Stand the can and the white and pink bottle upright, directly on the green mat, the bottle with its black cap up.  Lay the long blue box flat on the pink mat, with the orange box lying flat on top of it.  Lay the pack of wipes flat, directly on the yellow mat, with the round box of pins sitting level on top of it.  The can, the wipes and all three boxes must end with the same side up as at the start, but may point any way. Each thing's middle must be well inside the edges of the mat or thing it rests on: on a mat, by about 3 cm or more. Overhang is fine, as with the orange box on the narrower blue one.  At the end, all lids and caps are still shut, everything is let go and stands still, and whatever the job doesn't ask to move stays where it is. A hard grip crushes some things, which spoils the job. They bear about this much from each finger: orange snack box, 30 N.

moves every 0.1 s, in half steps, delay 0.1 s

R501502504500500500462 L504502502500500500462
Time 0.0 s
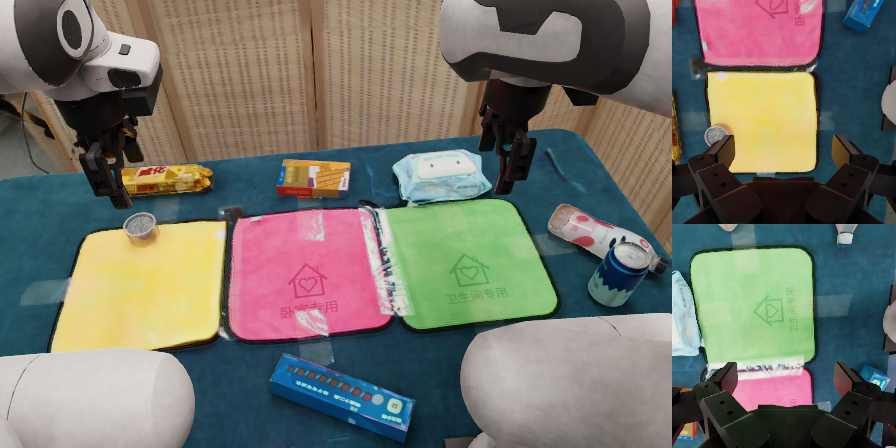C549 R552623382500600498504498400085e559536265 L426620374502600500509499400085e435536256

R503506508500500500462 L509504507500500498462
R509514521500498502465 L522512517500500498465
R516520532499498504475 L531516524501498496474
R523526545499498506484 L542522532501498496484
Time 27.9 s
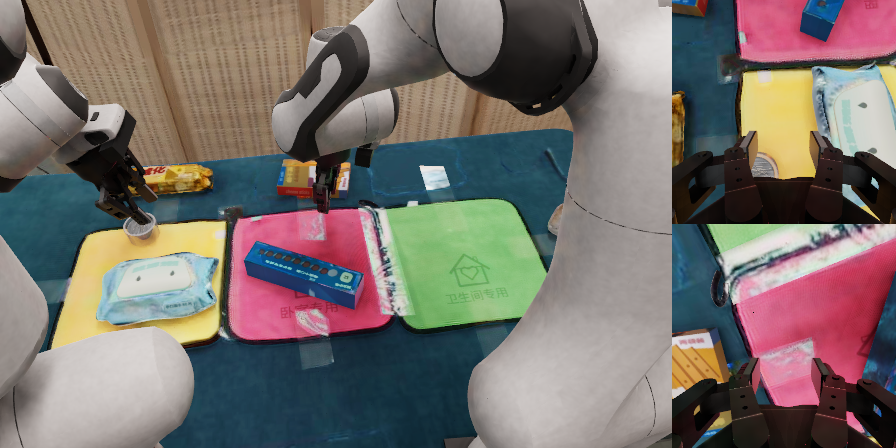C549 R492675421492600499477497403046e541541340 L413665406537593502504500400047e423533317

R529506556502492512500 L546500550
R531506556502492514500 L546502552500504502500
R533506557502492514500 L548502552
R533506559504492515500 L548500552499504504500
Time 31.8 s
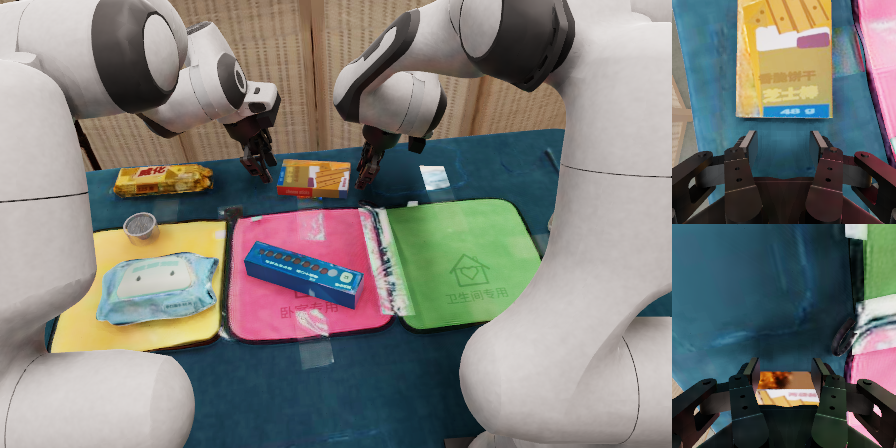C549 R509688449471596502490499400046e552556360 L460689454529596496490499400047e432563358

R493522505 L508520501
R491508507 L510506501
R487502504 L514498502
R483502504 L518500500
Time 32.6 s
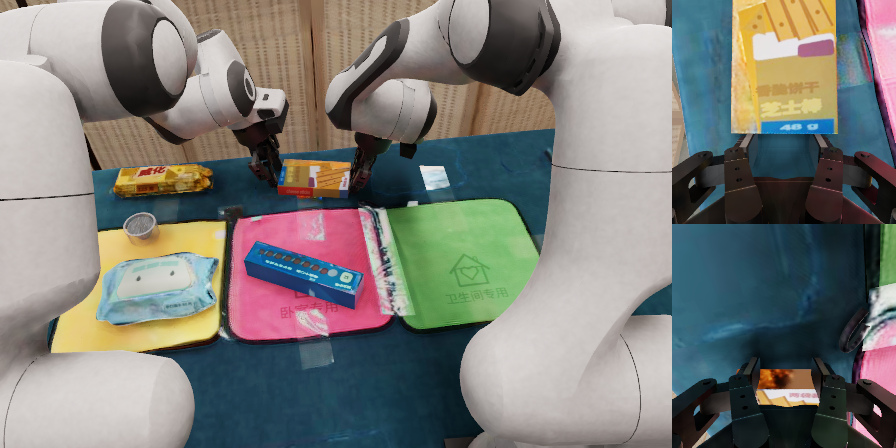C549 R505691449471596503490500401046e550558362 L463692454529596496490499400047e434565359

R486504502 L516504500
R486504502 L516504500
R486504502 L516502500
R486504502 L516502500
R486504502 L516504500
R486504502 L516504500
R486504502 L516502500
R486494502 L516492500
R486484502 L516484500
R486466502 L516466498
R486452500 L517454496
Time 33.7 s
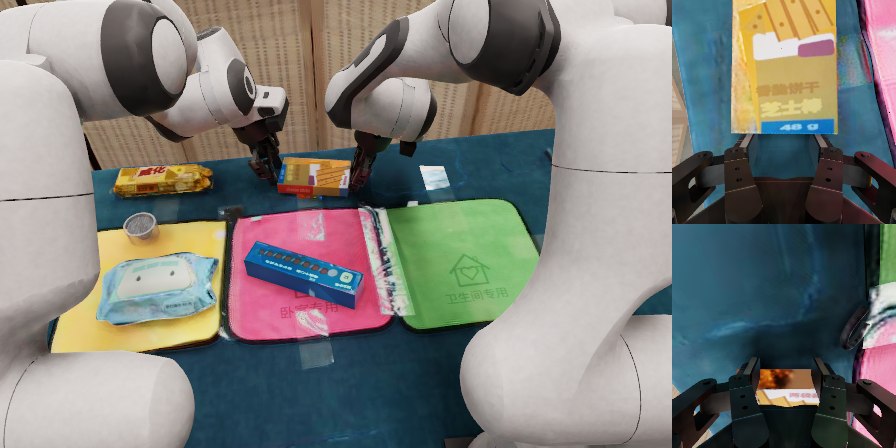C549 R505690450471596503490500401046e550557361 L463690454528596497490500400047e434564358

R486452498 L517452496
R486458498 L517458496
R486480498 L517480496
R486494500 L517494496
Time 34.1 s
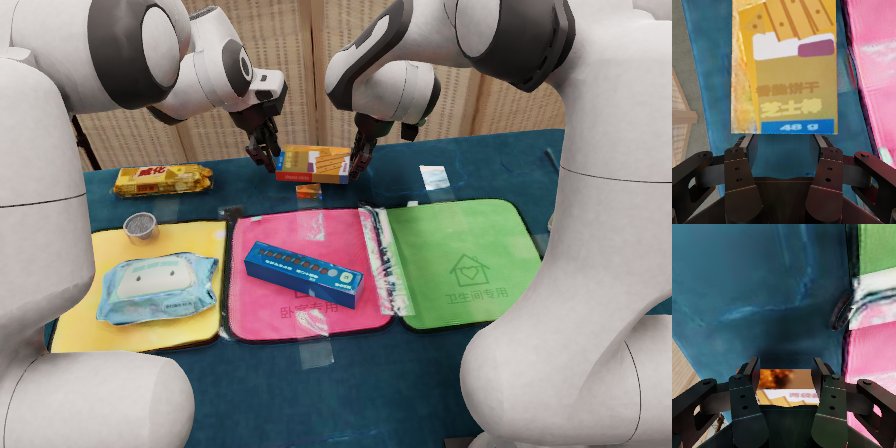C549 R505681450471596503490500401046e550553357 L463681454528596497490500400047e434560355

R486504500 L517504496
R486502502 L516502498
R486500502 L516500500
R486500502 L516500500
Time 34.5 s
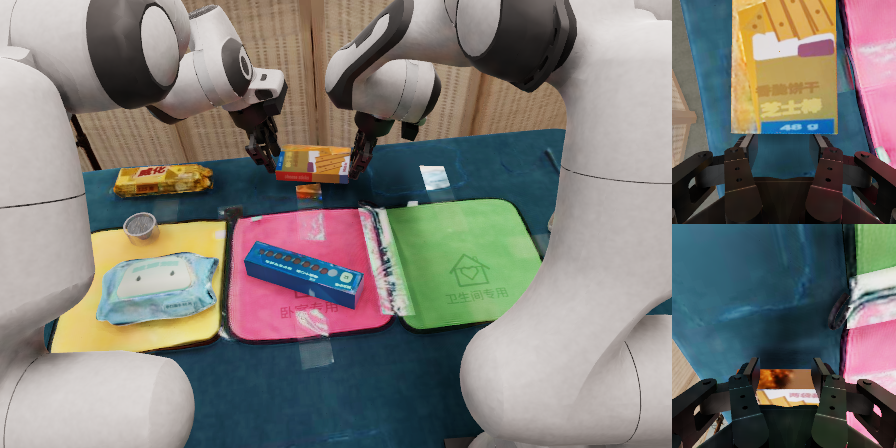C549 R505681449472596502490499400046e550552356 L463681454528596497490499400047e434559354

R486500502 L516500500
R486500502 L516500500
R485494494 L515494492
R485490488 L514488484
R484474466 L515474464
R484464452 L514464449
R482456433 L513456431
R483452425 L512454423
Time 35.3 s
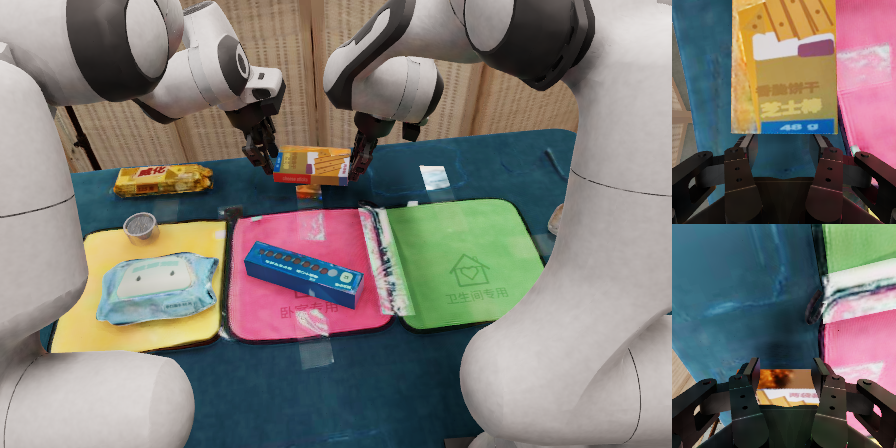C549 R505675442472596502490499400046e550547350 L463675446528596496490499400047e434552348

R483460425 L512462423
R484468432 L515470429
R484482437 L514484433
R482488435 L513488431
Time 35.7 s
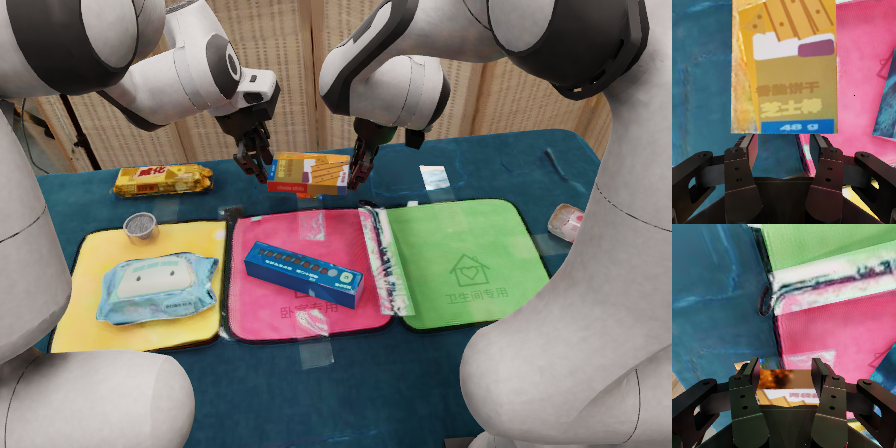C549 R504668427472596502490499401046e550538337 L462668432528596496490499400047e434542336

R482492431 L513494427
R483494429 L513496425
R482498431 L513500429
R482498433 L513498429
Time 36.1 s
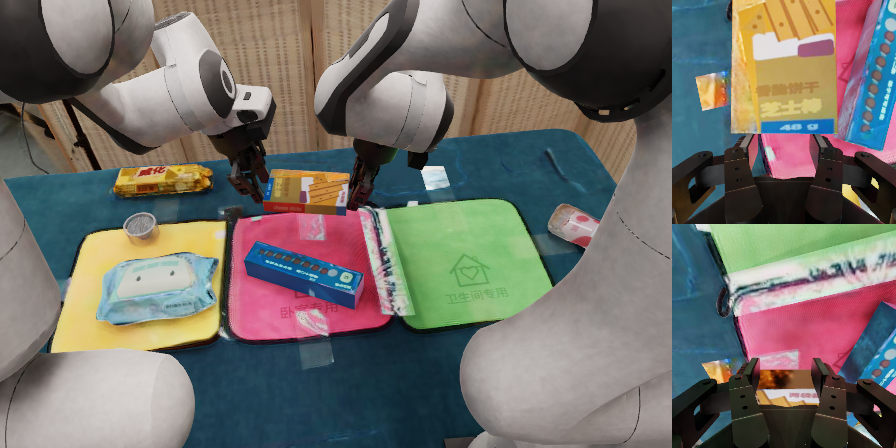C549 R503667412472596502490499400046e549534326 L462667417528596496490499400047e434536325

R480496431 L511498429
R482496431 L513498429
R482494433 L513498431
R481496439 L512500435
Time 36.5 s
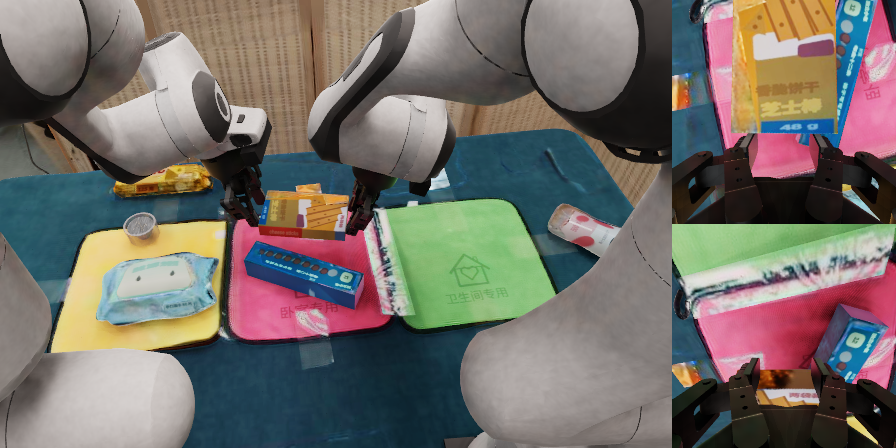C549 R503667398472596502490499401046e548531315 L461667403528596496490499400047e435532315

R481498439 L512500435
R482508447 L513510445
R483514458 L514516455
R484510480 L515514478
